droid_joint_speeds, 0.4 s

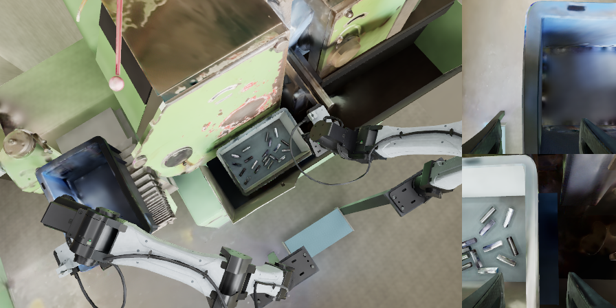R joints 40 91 42 -8 19 34, 310 -61 330, 61 8 -79, 3 -100 -8, 46. L joints 38 113 131 -89 -18 -50, 293 546 555, 4 43 -90, 100 1 4, 56. Camera 126 230 1274, 27 -5 -96, -52 -85 -10

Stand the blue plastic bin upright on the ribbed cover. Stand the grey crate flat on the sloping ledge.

[0.00, 0.00, 0.00, 0.00, 0.00, 0.00, 0.53, 0.00, 0.00, 0.01, -0.01, 0.00, 0.00, 0.43]
